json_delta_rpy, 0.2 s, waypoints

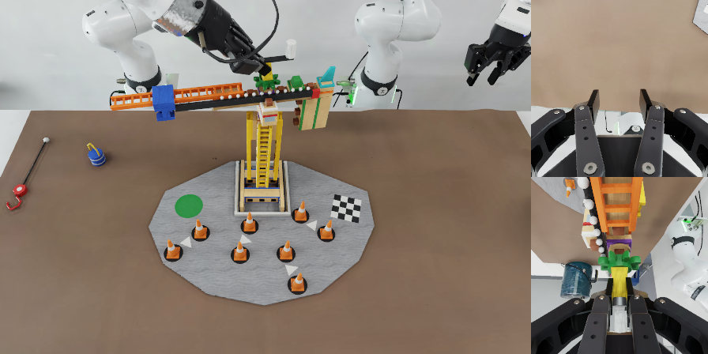R 453 -19 427, -12 70 -70, -99 -16 2, 16. L 354 505 316, 0 0 -100, 7 -100 0, 50. Camera 1055 -45 890, -59 4 -81, 3 100 3

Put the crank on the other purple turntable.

{"right": {"position": {"x": 0.0, "y": -1.0, "z": -3.4}, "rotation": {"roll": -0.1, "pitch": -0.1, "yaw": 0.1}, "grip": 0.00}, "left": {"position": {"x": 0.1, "y": 0.0, "z": 0.0}}}
